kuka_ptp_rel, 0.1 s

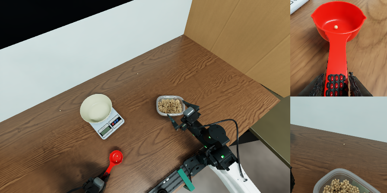R joints -2 1 1 -4 -8 -13, 242 -238 197, 99 9 -7, 10 -97 22, 92. L joints 30 102 19 -17 66 100, 199 187 32, 40 -82 -41, -89 -45 2, 21. Camera 138 9 771, 37 -25 -89, -55 -83 1

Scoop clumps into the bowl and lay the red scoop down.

L: PTP_REL {A1 -1.41, A2 -4.30, A3 1.25, A4 -1.91, A5 -0.50, A6 -3.82}
L: GRIP(0.0)
